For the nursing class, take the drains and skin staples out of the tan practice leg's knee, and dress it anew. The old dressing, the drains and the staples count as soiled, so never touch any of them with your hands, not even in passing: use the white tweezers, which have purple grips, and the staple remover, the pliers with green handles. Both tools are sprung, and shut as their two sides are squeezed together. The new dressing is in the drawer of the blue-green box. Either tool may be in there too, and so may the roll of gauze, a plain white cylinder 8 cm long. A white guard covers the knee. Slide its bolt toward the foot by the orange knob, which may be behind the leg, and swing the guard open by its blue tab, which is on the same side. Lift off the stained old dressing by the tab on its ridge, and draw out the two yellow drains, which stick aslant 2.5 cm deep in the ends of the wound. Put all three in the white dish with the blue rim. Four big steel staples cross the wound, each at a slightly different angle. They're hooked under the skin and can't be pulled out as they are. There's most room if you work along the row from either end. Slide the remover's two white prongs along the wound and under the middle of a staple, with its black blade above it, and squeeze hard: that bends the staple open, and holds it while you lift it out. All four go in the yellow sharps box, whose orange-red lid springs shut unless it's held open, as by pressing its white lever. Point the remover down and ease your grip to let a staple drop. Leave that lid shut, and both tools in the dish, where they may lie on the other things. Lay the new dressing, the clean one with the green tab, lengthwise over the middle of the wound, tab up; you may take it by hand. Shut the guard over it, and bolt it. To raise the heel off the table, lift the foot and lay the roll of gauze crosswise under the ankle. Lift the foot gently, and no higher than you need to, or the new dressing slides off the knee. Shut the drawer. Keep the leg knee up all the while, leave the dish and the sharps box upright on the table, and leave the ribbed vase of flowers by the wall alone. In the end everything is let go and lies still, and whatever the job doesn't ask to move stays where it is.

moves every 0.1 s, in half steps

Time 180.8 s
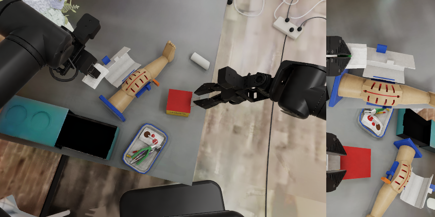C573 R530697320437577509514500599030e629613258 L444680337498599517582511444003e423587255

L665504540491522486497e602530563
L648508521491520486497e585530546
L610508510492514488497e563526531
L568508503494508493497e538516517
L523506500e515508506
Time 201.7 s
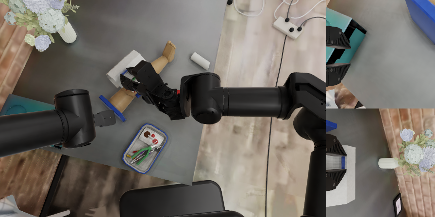C573 R467682337437553557567500574026e589628283 L415709290454588512520523405029e414587249

R523524479
R522526481500500500500
R522528481
R522532481
R521534480498500499500
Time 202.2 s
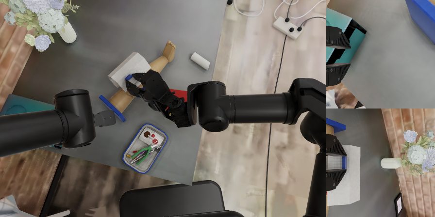C573 R471685333436552557567500574026e594631281 L415709290454588512520523405029e414587249

R521536480
R520538482498500499500
R519538484
R519540484498500499500
R517540483
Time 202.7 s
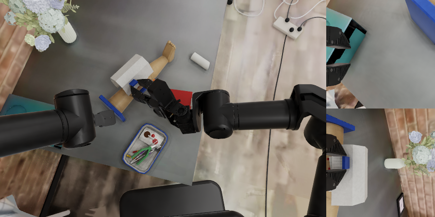C573 R475692330436550558567500574026e598635279 L415709290454588512520523405029e414587249

R517540485
R516540487500500500500
R513538488
R513540488
R509530493
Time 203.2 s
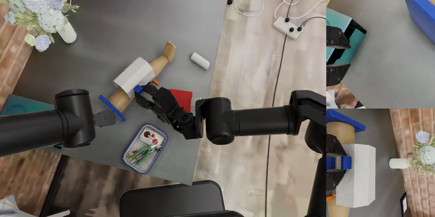C573 R478698327436550558567500574026e600638277 L415709290454588512520523405029e414587249

R506524496
R503514497500500500519
R503510499500500500519
R503504499500500500515
R502502501500500500506
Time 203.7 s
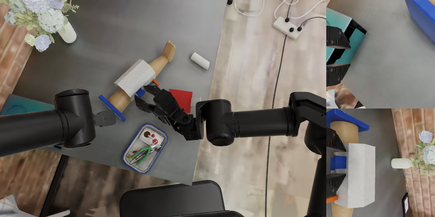C573 R479701327436550558567500574043e600639277 L415709290454588512520523405029e414587249

R500502500
R501502498
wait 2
R507498492
R515492484
R520486482
R516478487
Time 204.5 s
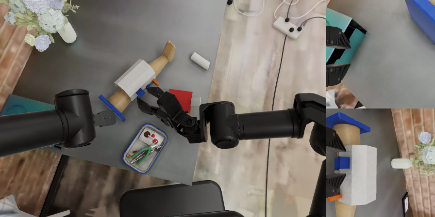C573 R481699324436550558567500574044e603638276 L415709290454588512520523405029e414587249

R512474492
R507472494
R506470502
R508468507
R508470507
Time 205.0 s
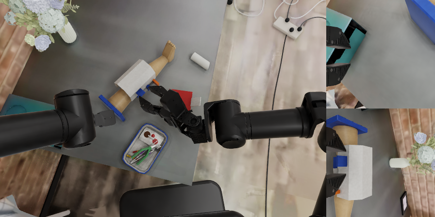C573 R484693323436550558567500574044e606635275 L415709290454588512520523405029e414587249

R502482505
R499492502
hold
hold
R514512514495500492500e499484504
R549538540482500476500e498450510
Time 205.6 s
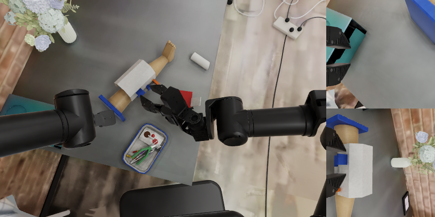C573 R486695325438556555566500575044e607632276 L415709290454588512520523405029e414587249

R578542560473502466500e497424514
R571516555478504474500e496432509
R531494531492502488500e499464504
R507496509
hold
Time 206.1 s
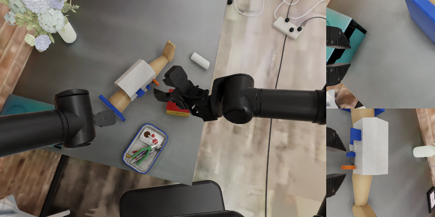C573 R497699332448571547567500574044e606622277 L415709290454588512520523405029e414587249

hold
hold
R498510499
R498524499
R501528498
R495528502
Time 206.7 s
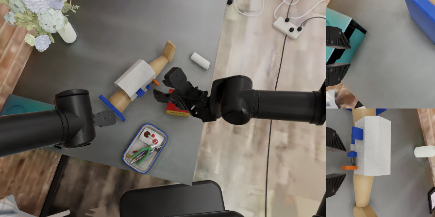C573 R496702333448571548567500574044e605623277 L415709290454588512520523405029e414587249

R487524510
R485526511
R493518506
R494516504
R491516507
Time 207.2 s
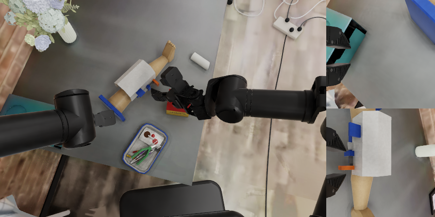C573 R494705335448571548567500574044e602625279 L415709290454588512520523405029e414587249

R492516505
R495514502
R490510492
R484506481
R480504475
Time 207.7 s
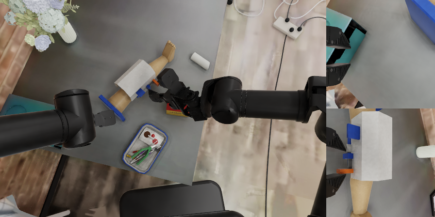C573 R491708334448571548568499574044e599627280 L415709290454588512520523405029e414587249

R480504475
R484502481
R488502487
R500494489
R511486487
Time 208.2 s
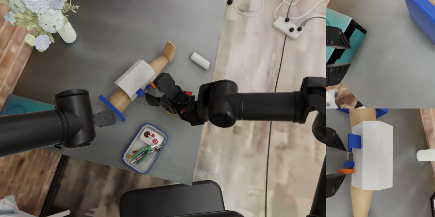C573 R489708331448571548567499574044e598627280 L415709290454588512520523405029e414587249

R512486492
R508482495499500502460
R508476495500500500460
R510472495502500501465
R507470494502500501485
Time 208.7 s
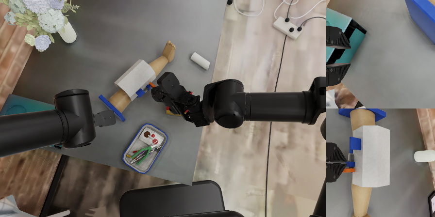C573 R491703329448571547567500574002e602625279 L415709290454588512520523405029e414587249

R510472497
R509470504
R510472508
R505484504
R501494503
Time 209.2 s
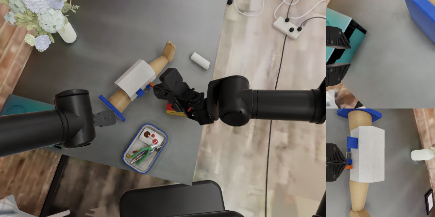C573 R493697329448571548567500574000e604621278 L415709290454588512520523405029e414587249

hold
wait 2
R503500508e505502498
R512502530500500504500e511506494
R526502561503500510500e521514489
R550510586504502512500e531520482
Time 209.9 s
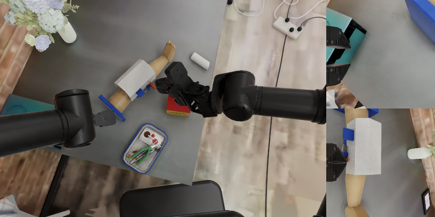C573 R496697337444568547566502575000e607623276 L415709290454588512520523405029e414587249

R572516601506502513500e537524478
R599524605505502508500e540524475
R622534599505500504500e541524471
R641540589504498500500e540524468
R653550570501498496500e538522468
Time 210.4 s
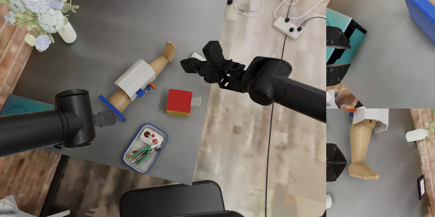C573 R522703360438563548563502578000e616628270 L415709290454588512520523405029e414587249

R652550550498498493500e535518471
R640548531497498490500e530514473
R611538517497500492500e523510479
R568526507e514506486
R527510502e507504494
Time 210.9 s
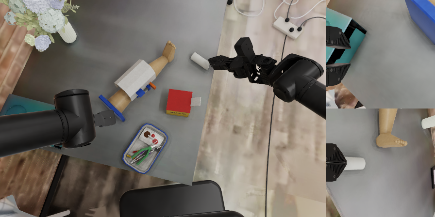C573 R549712366441567546562500579000e622631265 L415709290454588512520523405029e414587249

R507504498
hold
hold
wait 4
R500508500501500498540
R501514498501500498540
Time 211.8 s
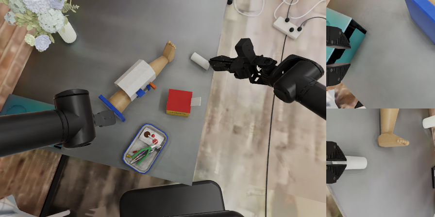C573 R549713365441567546562500579016e622632265 L415709290454588512520523405029e414587249

R501520496500500500540
R504522495498502499533
R501528498498502499521
R492528503500500500512
R490530503
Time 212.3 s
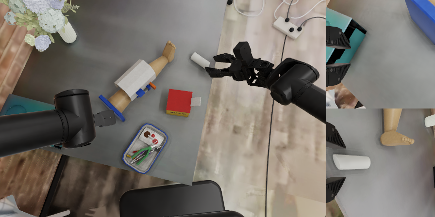C573 R549717366442566547562500578057e621634265 L415709290454588512520523405029e414587249

R493526502
R495524502
R494522504
R495518502
R496514500
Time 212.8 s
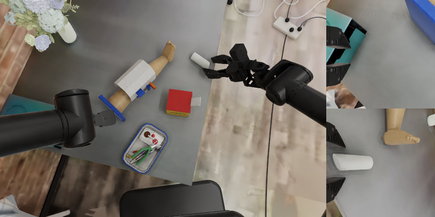C573 R548722367442566547562500578058e618636267 L415709290454588512520523405029e414587249

R496512500
R496510499498500499460
R499508497498500499460
R501504498498500499460
R501504498498500499469
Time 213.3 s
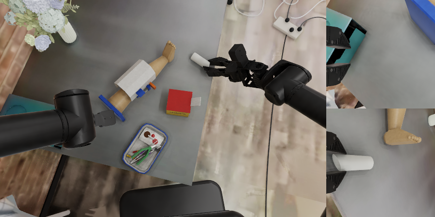C573 R547723367442567546562500578033e618637267 L415709290454588512520523405029e414587249

R501504498500500500469
R500504500500500500469
R500492500
R500480500
R500470500
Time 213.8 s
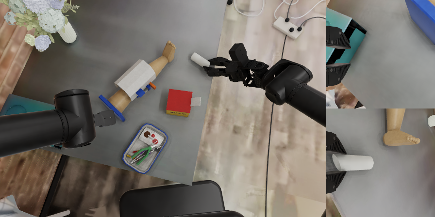C573 R547721366441567546562500579033e618636267 L415709290454588512520523405029e414587249

R501466503
R500476504
R500486504
hold
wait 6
R498500499 L507492505501498496500
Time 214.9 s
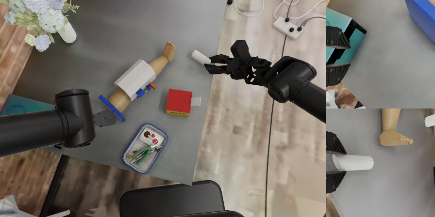C573 R547717367442567546562500578033e620634267 L416708290455588512520523405029e414586248

R496500499 L513484511502498494500
R494500498 L517480517503498493500
R496498499500498500490 L515480517503498493500
R493498497 L516482519505496493500
R491496496501496498490 L518484520505496493500
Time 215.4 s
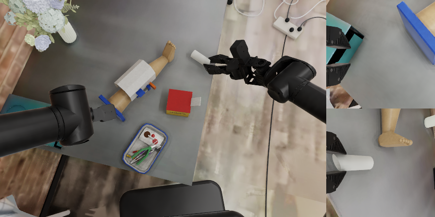C573 R546717366441567546562500579033e620634267 L419704294459590513523524406029e413584246

R490498494 L520484521504498491500
R490496494500496500490 L516484519504498491500
R490500494 L515486521505496493500
R491500495500496500490 L520486521503496493500
R490502494 L522486521503498493500
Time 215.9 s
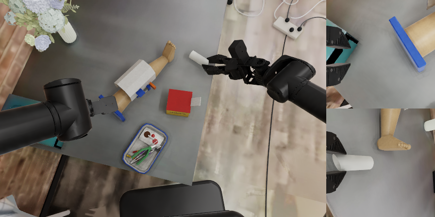C573 R545716365440567544560500580033e619633267 L424701298465593514527524407029e413583245

R489500496 L521486523505498493500
R487500495500496500490 L521486523505498493500
R490500494 L520486521504498491500
R491500495 L520486521504496491500
R493500495500498500490 L514490518502496494500
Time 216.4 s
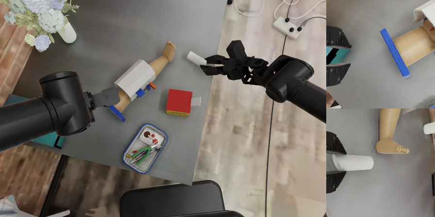C573 R542715365439567543558500581033e619633267 L429698303471594516531525408029e413582244

R491502495500496500490 L517492517502498494500
R490502494 L519492516503498493500
R489502496501496498490 L521490519504498491500
R487500495 L522488521504496491500
R488500493500496500490 L522488521503496493500
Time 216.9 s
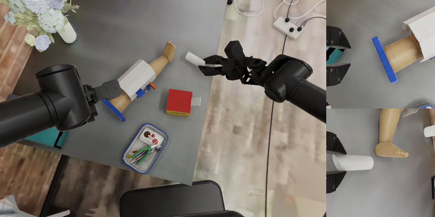C573 R541715364439567542556499583033e619633267 L433695307475595518534525409029e413582245

R488502493 L522490521503498493500
R490502494500496500490 L522490519503498493500
R490502494 L516494515502498494500
R490502494500496500490 L516494515501498492500
R488502493 L519494516501496492500
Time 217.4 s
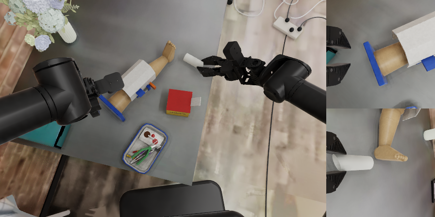C573 R539715363438567541555500584033e619633268 L438693311481596519536525410029e414582245

R486502492502496501490 L522490521503496493500
R486502492502494501490 L522490521503498493500
R486504492 L522490521504498491500
R488506493498496499490 L522492521504496491500
R488506491 L522492521503496493500
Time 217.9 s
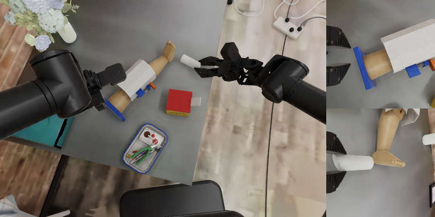C573 R536715361436566539552499586033e618633268 L443690316487597521541524412029e414583246

R491504495 L515494517502498494500
R491504495501496498490 L516494515502498494500
R490504494 L519494518503498493500
R488504493500496500490 L522492521504498491500
R486504492 L522492521503496493500
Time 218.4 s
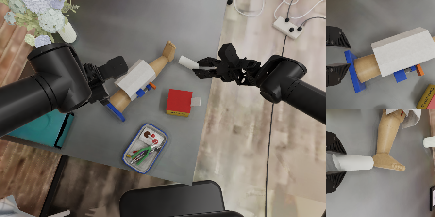C573 R534715360436566538550499587033e617633268 L448688321493597523544524413029e415584247

R486504492500496500490 L522494519503496493500
R488506491500494500490 L522492521503498493500
R488506491 L522492521503498493500
R491506495 L516494515502498494500
R491506495500496500490 L516496515502498494500
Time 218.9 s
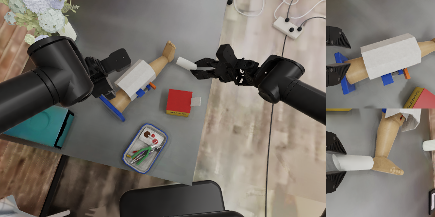C573 R532715360435566537548499588033e617633269 L452687325497597525547524415029e416584248

R488508491 L518496520501498492500
R490508494 L523494524504498491500
R488508491500496500490 L522494521504496491500
R487508490 L522494519503496493500
R488510491500496500490 L522494521503496493500
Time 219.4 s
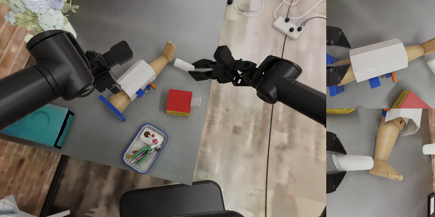C573 R530715358433566535546499589033e616634269 L457685329503596527550522416029e417586250

R488508491 L524494522503498493500
R492508493499496497490 L515496517502498494500
R491508495 L515496517502498494540
R491506495 L519496518503498493540
R491506495500498500490 L524494522504498491531
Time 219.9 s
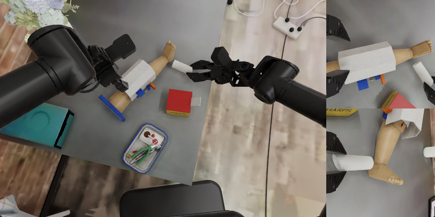C573 R528716357433566534544498590033e615634270 L462684334509595530553521418061e418587252

R491506495500496500490 L524496522503496493513
R490508494 L522496521503496493500
R491508495500496500490 L522496521503498493500
R490508492 L521494523504498491500
R494508493 L515496517502498494500
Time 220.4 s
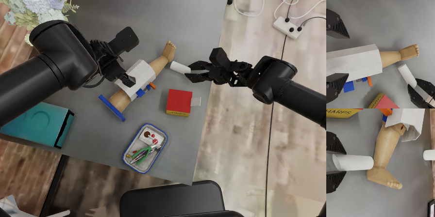C573 R526717357432566532542498591033e614635270 L468682339514594532556520419068e419589254

R494508493 L516498515500498494500
R491508495500496500490 L521498519503496493500
R491506495 L522498521503496493500
R493508495 L522498521503498493500
R494508493 L524498522504498491500
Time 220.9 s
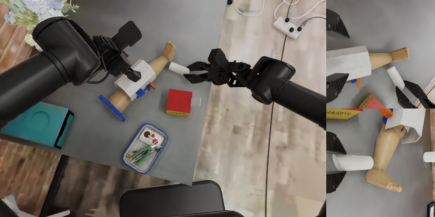C573 R525718356432566532541498591033e614635271 L473682344519592535559518421068e421591256

R492508493 L522498521502496490500
R492508493500496500490 L522498521501496492500
R494508493 L515498517
R497506497 L516500515502498494500
R497506497 L521500519503498493500
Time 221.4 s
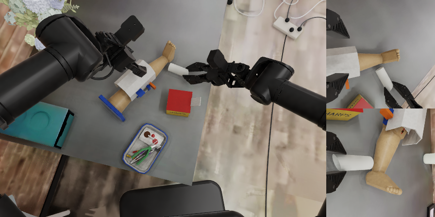C573 R524718355431566531539498592033e613635271 L477681348523590537561516423068e423593258

R495506496 L522502521503498493500
R495506496 L522502521503496493500
R497506497 L522500521504496491500
R497506497 L524500522504498491500
R497506497 L521502523503498493500
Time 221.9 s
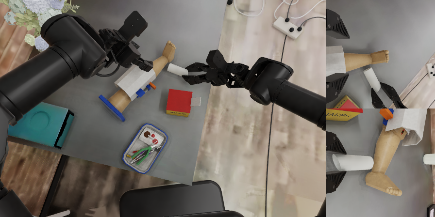C573 R523718355431566531539498592033e613635271 L483681354529587540564514424068e424596260

R497506497 L515502517502498494500
R499504497 L515502517502496494500
L518504520503496493500
L522506519501498492500
L520508521501498492500
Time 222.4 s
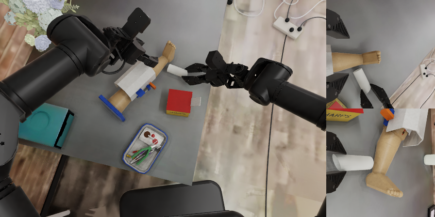C573 R523719355431566530539498592033e613636271 L487682357532585542566512426068e426599262

L522506521503496493500
L522506521503496493500
L522506519504498491500
L516504515503498493500
L512510513500496494500
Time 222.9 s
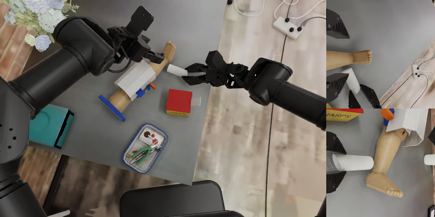C573 R523719355431566530539498592033e613636271 L492683362537582545568509427068e428603264

L514512518501496492500
L518518520503498493500
L517518517503498493500
L519518518503496493500
L516518519503496493500
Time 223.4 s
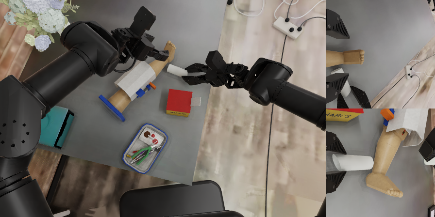C573 R523719355431566530539498592033e613636271 L497687367541578548570506429068e431608267

L517518517501498492500
L512512513500498494500
L509514510502498494500
L508516507502498494500
L506520507501496496500
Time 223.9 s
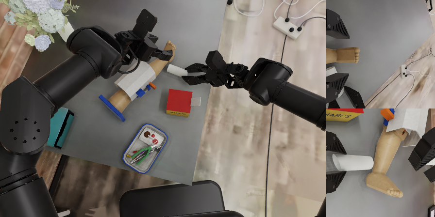C573 R523719355431566530539498592033e613636271 L500690369544575550571504430068e432613268

L503518508501496496500
L506516507
L504514506501498496500
L502510505e496520500
L499512502500498496500
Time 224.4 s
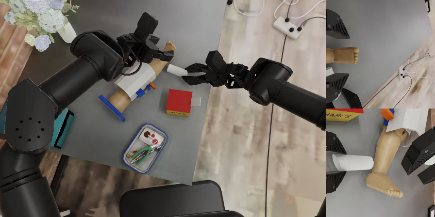C573 R523719355431566530539498592033e613636271 L502693371546573551572503431068e432617268

L499512502
L497510503501498496500
L499508504
L497510501
L499510502
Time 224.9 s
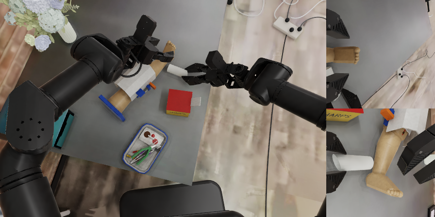C573 R523719355431566530539498592033e613636271 L502696371547572552573502432068e432619268

L499508502501498498500
L499508502
L497508501
L497508501501500498500
L497506501
